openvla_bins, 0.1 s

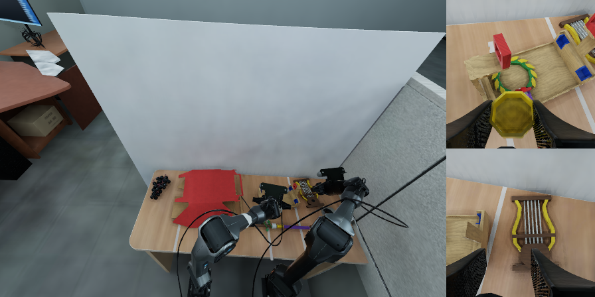R 465 190 875, -11 21 97, 99 -7 12, 44. L 235 252 876, 27 14 95, 95 13 -29, 40. Camera 924, 3 -69 -72

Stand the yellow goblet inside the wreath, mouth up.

128 128 128 128 128 128 116 138 128 133 133 116 122 69
